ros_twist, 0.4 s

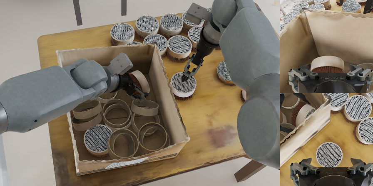R 708 -205 120, 8 14 -99, 86 -50 0, 101. L 695 -51 61, 46 -50 -73, -83 -54 -16, 101. Camera 169 3 870, 51 -5 -86, -1 -100 6

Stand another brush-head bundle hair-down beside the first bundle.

right_twist: {linear: {x: 0.000, y: 0.000, z: 0.000}, angular: {x: 0.00, y: 0.00, z: 0.00}}
right_gripper: {position: 0.101}
left_twist: {linear: {x: 0.005, y: -0.002, z: -0.023}, angular: {x: 0.00, y: 0.00, z: 0.00}}
left_gripper: {position: 0.101}
